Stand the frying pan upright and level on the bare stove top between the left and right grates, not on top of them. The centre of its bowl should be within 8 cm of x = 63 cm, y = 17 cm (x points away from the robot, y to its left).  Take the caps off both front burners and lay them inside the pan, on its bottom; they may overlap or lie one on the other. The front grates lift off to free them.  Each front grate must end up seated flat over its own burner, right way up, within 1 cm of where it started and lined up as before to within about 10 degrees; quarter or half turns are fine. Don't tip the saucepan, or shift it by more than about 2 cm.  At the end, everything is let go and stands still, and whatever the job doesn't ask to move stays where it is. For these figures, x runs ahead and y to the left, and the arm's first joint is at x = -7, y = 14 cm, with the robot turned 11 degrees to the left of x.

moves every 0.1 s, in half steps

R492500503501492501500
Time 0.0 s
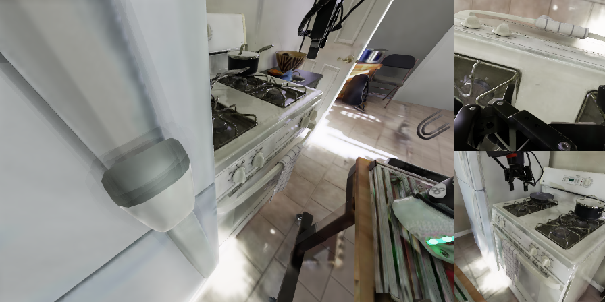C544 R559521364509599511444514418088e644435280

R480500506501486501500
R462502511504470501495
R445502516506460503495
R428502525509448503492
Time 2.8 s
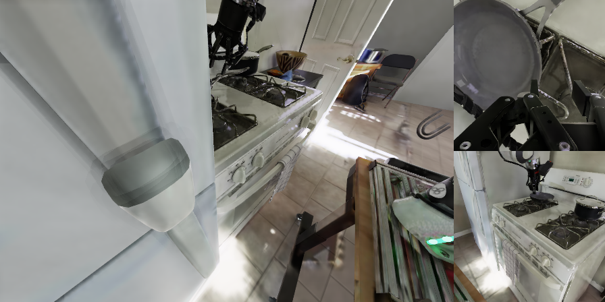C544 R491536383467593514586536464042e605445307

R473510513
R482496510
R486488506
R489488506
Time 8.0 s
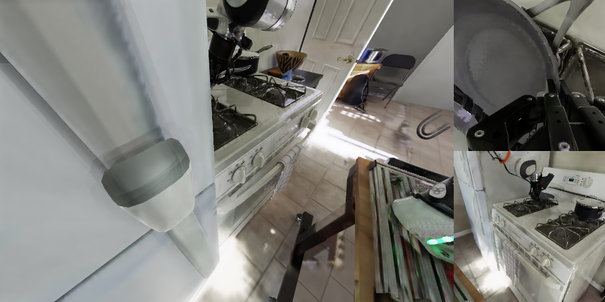C544 R484552388465593514583538458008e596452313

R523446517513548510492
R527448521514558508493
R530450524514564508493
R533450524513568510493
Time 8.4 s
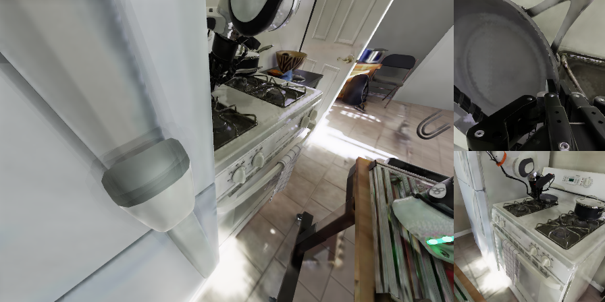C544 R489552389472593524569537438008e596451309

R533448524514570511493
R534448525514570511493
R536450523513570510493
R534450519510566510493
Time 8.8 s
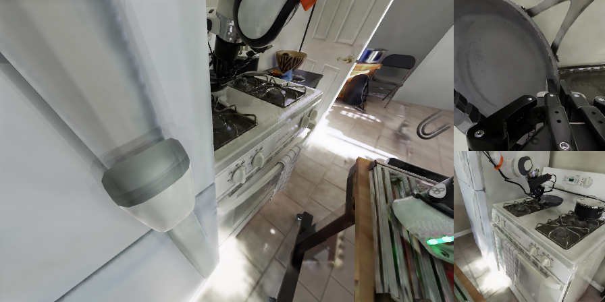C544 R494552392483592535545539419008e594450305

R531452519510564510493
R526454519511558508493
R519454521510552507493
R510458521511544505493
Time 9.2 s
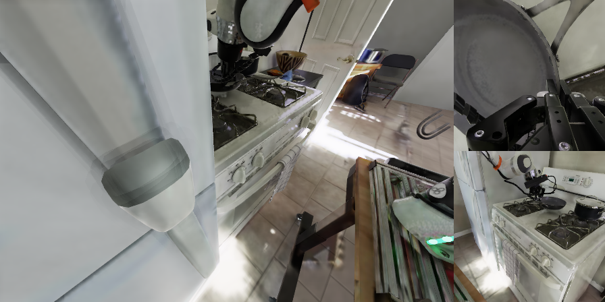C544 R500553392494592538520538410008e594450303

R503462525513536507493
R498476528514524505493
R495488528514514505493
R491498527514508505493
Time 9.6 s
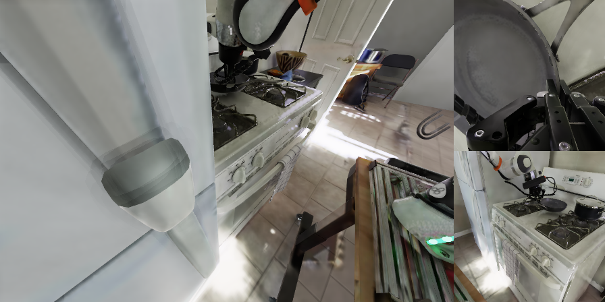C544 R502555392499592538509538408008e592451302

R486504526514504505493
R482504524514502508493
R479502524514500508493
R479490524514500508493
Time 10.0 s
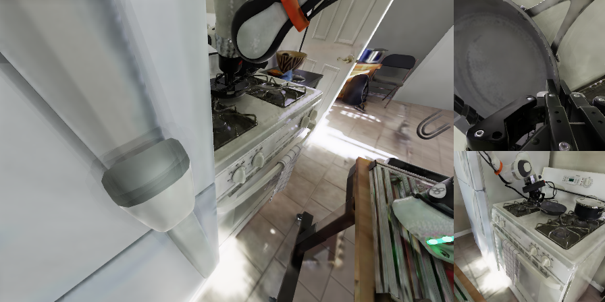C544 R503561393501592538508538408008e590453303

R481478523513500510493
R482468522513500510493
R482468522513500510493
R482468522513500510493
R482468522513500510493
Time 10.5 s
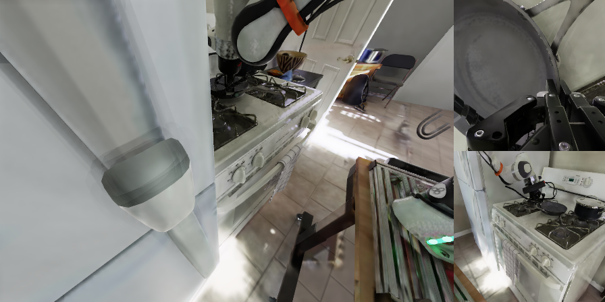C544 R502561394500592540507540409008e589453303

R486472517511498508493
R492478511509498506493
R496484501
R500490497
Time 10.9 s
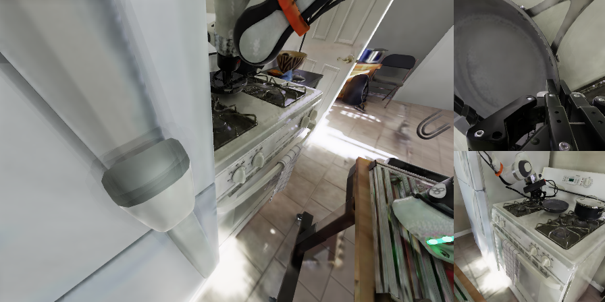C544 R500558396497590544507544411008e589453303

R503494494
R504496496
R506496497
R506498497
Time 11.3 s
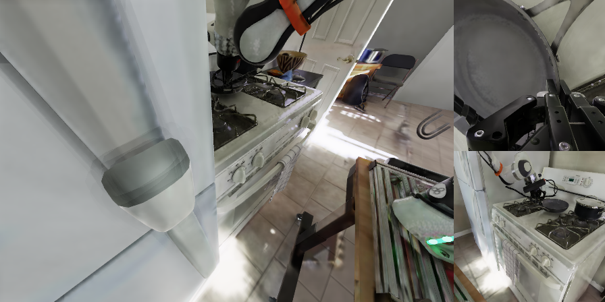C544 R500558396496590544507544411008e589453302

R506498497
hold
R501506499
R500514500
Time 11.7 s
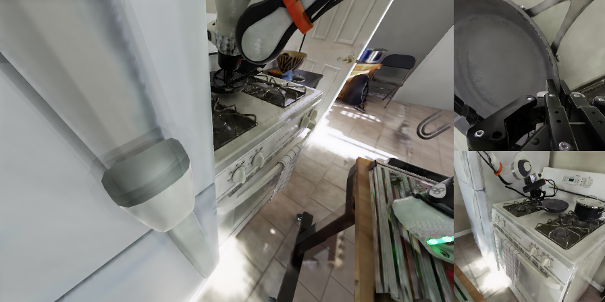C544 R501558395497590544507544410008e590452302

R497516500
R496520501
R494522503
R493522504
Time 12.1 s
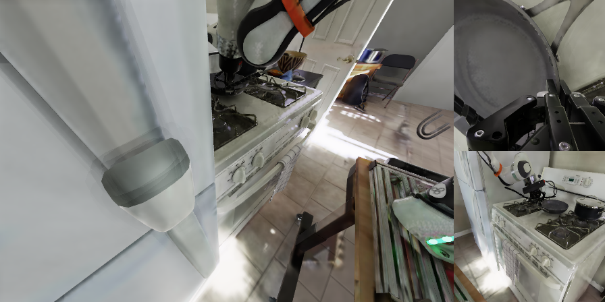C544 R502559395496590544507544410008e590452302

R493524504
R492528506
R490528507
R487530507
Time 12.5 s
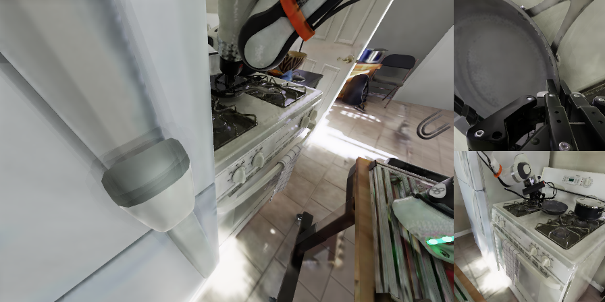C544 R502561394496590543507544410008e590453302

R487530507
R489528509
R489524509
R489520509
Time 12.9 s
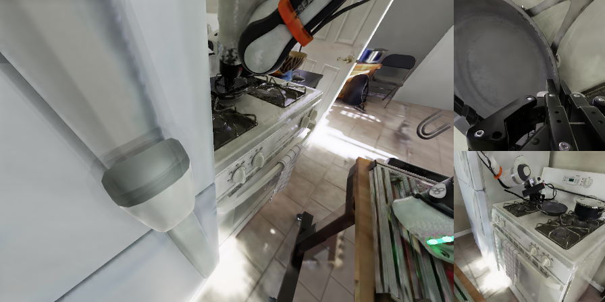C544 R502563394496590544507544410008e589453302

R489516509
R489516509
R489516509
R489516509
R490516507
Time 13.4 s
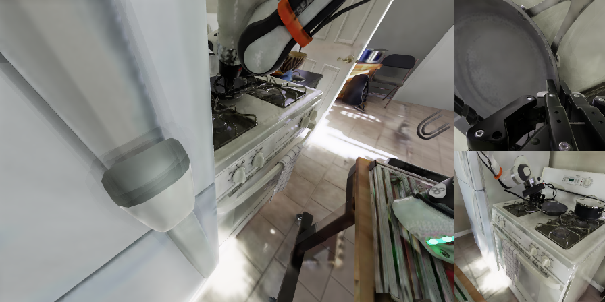C544 R501563395496590544507544411008e588454302

R493516507
R496514504
R500500500
R500500500500500500493
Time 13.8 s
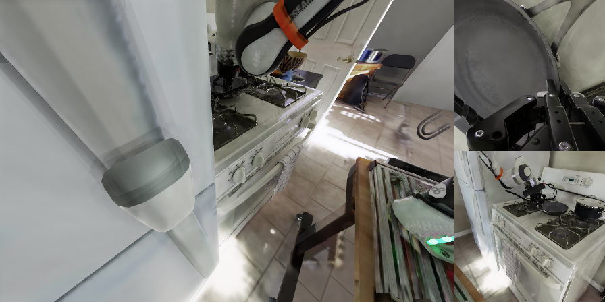C544 R500563396496589545507545411008e587455303

hold
hold
R501500499500500500523
R501500499500500500523
